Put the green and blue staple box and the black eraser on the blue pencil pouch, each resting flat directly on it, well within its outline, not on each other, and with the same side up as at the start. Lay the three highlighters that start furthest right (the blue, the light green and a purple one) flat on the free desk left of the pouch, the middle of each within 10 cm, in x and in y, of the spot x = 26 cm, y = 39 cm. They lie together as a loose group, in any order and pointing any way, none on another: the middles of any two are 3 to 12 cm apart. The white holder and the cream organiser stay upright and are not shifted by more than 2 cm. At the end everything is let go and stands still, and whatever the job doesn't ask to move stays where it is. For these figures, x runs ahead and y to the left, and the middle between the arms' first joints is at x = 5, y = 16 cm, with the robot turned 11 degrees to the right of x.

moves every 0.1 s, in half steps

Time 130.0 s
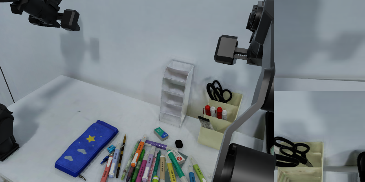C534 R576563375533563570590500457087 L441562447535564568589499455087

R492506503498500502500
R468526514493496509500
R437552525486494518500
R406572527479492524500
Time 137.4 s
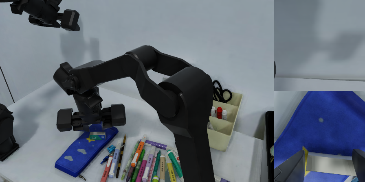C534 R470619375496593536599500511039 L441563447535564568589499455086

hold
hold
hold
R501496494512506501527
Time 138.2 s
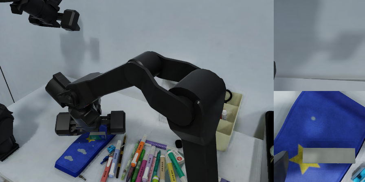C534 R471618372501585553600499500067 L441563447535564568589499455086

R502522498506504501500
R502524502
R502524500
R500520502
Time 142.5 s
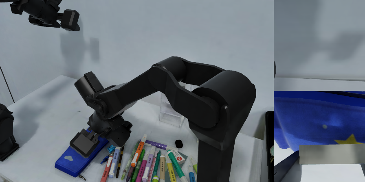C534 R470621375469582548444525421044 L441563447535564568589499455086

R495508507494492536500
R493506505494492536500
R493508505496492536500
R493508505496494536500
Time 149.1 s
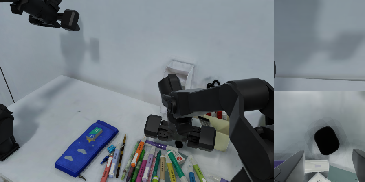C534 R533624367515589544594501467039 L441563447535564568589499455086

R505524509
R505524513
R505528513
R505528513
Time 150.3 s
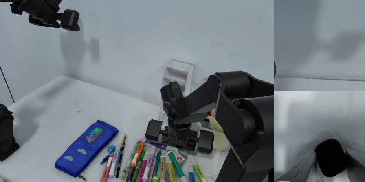C534 R535631371515589543595500467020 L441563447535564568589499455086

R498490496500500500505
R497478490
R495472487
R495472487
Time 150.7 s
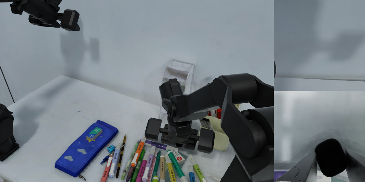C534 R534628369515589543595500468020 L441563447535564568589499455086

R497480492
R497480492
R497476490
R495472487
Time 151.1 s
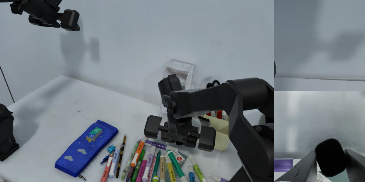C534 R533623367515589543595500468020 L441563447535564568589499455086

R496472485
R499480492
R500490498
hold
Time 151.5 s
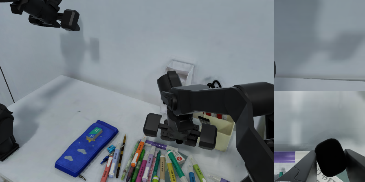C534 R533620365515589543595500468020 L441563447535564568589499455086

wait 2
R485498506500492500500
R445492522500472500500
R391490533498446502500
R339490535498424502500
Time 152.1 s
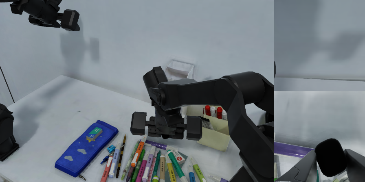C534 R518619370503589545600500492020 L441563447535564568589499455086

R302488523498410500500
R278492500500402500500
R278498472500404500500
R300502452502414500500
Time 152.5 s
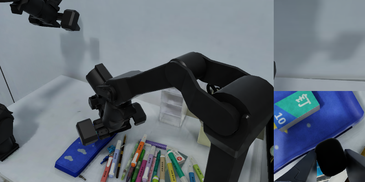C534 R476618368475590537584501555020 L441563447535564568589499455086

R343504447502432502500
R404504460502456502500
R462502481500482500500
R493500495
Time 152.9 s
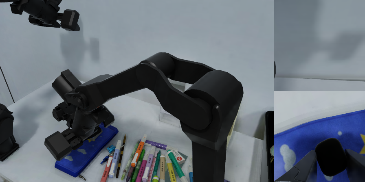C534 R460619362465589529566502575020 L441563447535564568589499455086

hold
hold
hold
R502514500
R500524500
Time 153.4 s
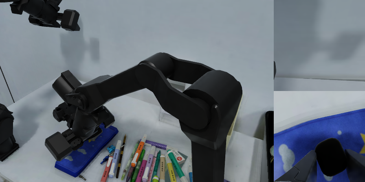C534 R460620362466589529567502575020 L441563447535564568589499455086

R500528500
R500524500
R502522500
R500516498
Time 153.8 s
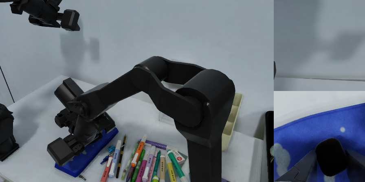C534 R460625362466589529567502574020 L441563447535564568589499455086

R500506500502500500518
R502502500500500500518
R500500500500500500511
hold
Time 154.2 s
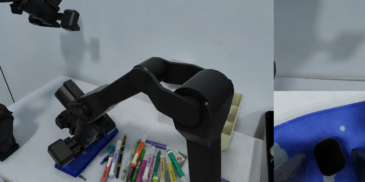C534 R460626362466589529567501574037 L441563447535564568589499455086

hold
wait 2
R500488500
R500476500
R500470498
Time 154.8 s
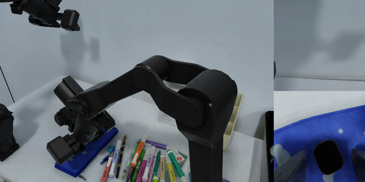C534 R460622362466589530567501574037 L441563447535564568589499455086

R500476500
R500476500500500500489
R500472500500500500489
R500476500
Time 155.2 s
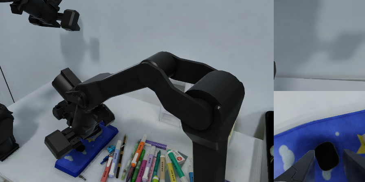C534 R460617362466589530567501574025 L441563447535564568589499455086

R500490498
hold
hold
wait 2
R510498503
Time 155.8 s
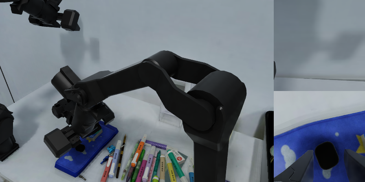C534 R460616362466589530567501574025 L441563447535564568589499455086

R533498512498504498500
R564496524498510496500
R595492529498514496500
R621490528498518496500
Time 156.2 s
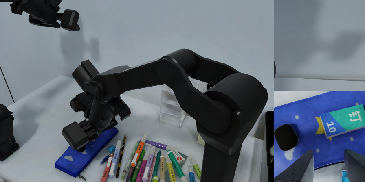C534 R474615367470590532573500569025 L441563447535564568589499455086

R643492521496522496500
R656496508496524496500
R662498491496526496500
R660500473495528495500
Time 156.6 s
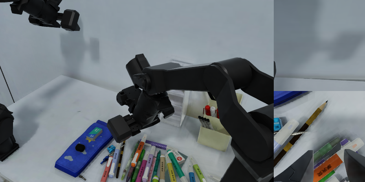C534 R505613367478591534583500555025 L441563447535564568589499455086

R652506458494528497500
R638510444496528500500
R621516432496528500500
R603520428496528500500
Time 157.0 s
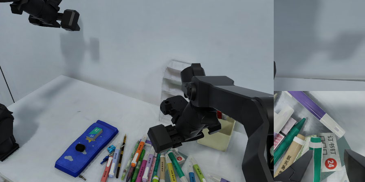C534 R532615356486593535593501537025 L441563447535564568589499455086

R583522427496526500500
R563522431498522500500
R547522439498520500500
R532520449498516502500
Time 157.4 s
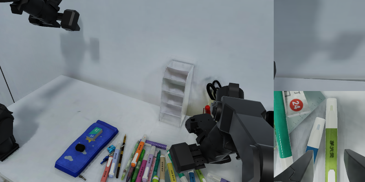C534 R544619343491593535598501522025 L441563447535564568589499455086

R520514464500512502500
R511508477500506502500
R505504491
hold
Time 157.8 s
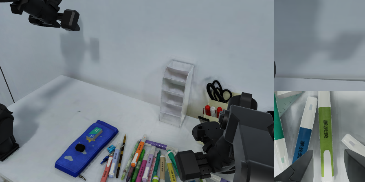C534 R546621339491593535598502518025 L441563447535564568589499455086

hold
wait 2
R500512500
R502524498500498500500
R502530498
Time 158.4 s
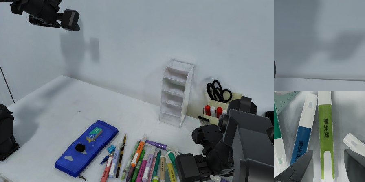C534 R546624338491593535598502519025 L441563447535564568589499455086

R502518498500498498500
R500520498
R500526500
R500530500
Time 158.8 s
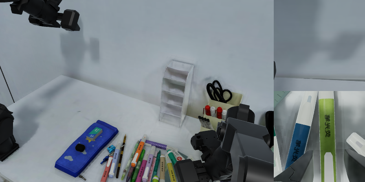C534 R546628338491593535598502520025 L441563447535564568589499455086

R500524500
R500516500
R502510500
R500506498500500500482
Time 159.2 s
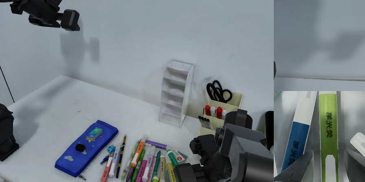C534 R546631338491593535598502520019 L441563447535564568589499455086

R500502500500500500482
R500500500500500500494
hold
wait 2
R500488500
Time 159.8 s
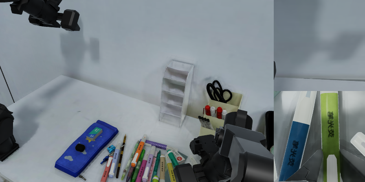C534 R546631338491593535598502520010 L441563447535564568589499455086

R500474500
R500468500
R502470502
R502470500
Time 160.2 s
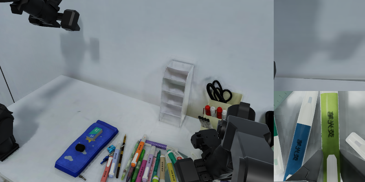C534 R546626338491593535598502520010 L441563447535564568589499455086

R502468500
R500468500
R500476500
R500488500
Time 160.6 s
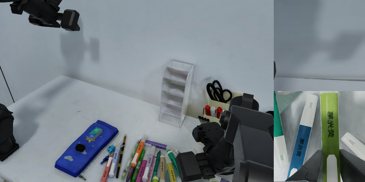C534 R546621338491593535598502520010 L441563447535564568589499455086

R500496502
hold
hold
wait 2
R500498504
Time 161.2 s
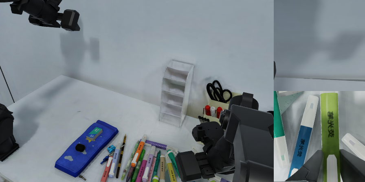C534 R546620338491593535598502520010 L441563447535564568589499455086

R496490514500496500500
R491482529498492500500
R480472546498488500500
R471468561498486500500
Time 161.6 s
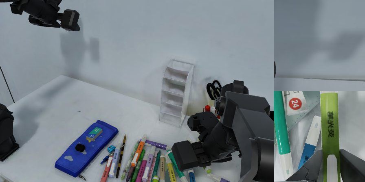C534 R543616345489594533596502526010 L441563447535564568589499455086

R457464575500482500500
R438466585498480500500
R418470593498478500500
R396474594498476498500
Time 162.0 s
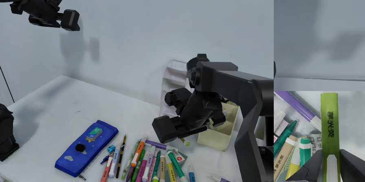C534 R530610362485594530592502540010 L441563447535564568589499455086

R370482591500476498500
R347490583500476500500
R329500566500476500500
R315508547502476500500
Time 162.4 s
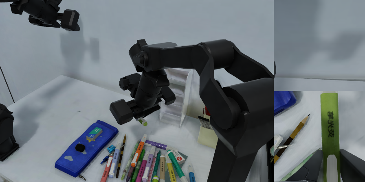C534 R499609377480594527583502555010 L441563447535564568589499455086

R310518524502476500500
R310524502502478500500
R317528482502480502500
R333532466502482502500
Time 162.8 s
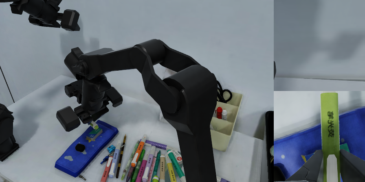C534 R462615377476594525574501567010 L441563447535564568589499455086

R358532461502484502500
R384528456500486500500
R416522464500492500500
R450514478
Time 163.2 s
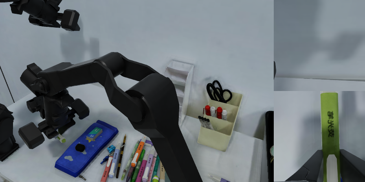C534 R441620369474594523568501573010 L441563447535564568589499455086

R483506492
hold
hold
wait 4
R498512502
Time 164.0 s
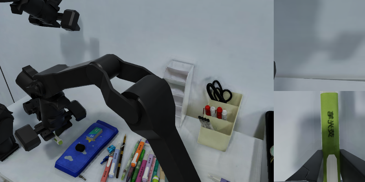C534 R439621368474594523568501573010 L441563447535564568589499455086

R495524505
R496530504
R497530506
R496530504
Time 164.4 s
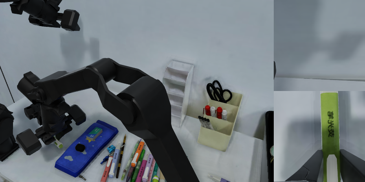C534 R438626369474594523568501573010 L441563447535564568589499455086

R496532504
R496528504
R498520504
R500512502500498500517
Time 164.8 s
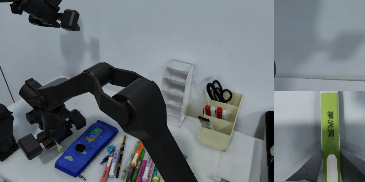C534 R438631370474594523568501573012 L441563447535564568589499455086

R502504500500498500517
R500502500500500500511
hold
hold
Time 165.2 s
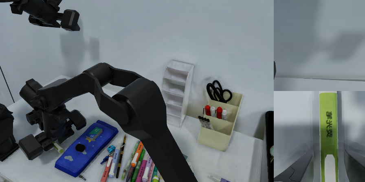C534 R438631370474594524568500573025 L441563447535564568589499455086

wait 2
R502490498
R504476496
R504468496
R504468496
